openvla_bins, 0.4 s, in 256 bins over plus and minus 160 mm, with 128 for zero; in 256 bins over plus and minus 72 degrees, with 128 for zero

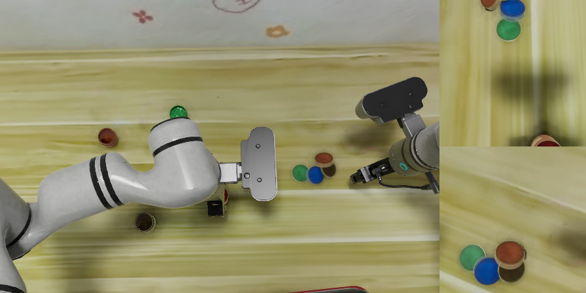R 270 46 811, -8 21 97, 92 -37 15, 45. L 1 81 796, 13 22 97, 1 97 -23, 45. Camera 863, 0 -23 -97

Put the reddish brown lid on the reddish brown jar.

83 107 145 125 134 139 181 128 128 128 128 128 128 182
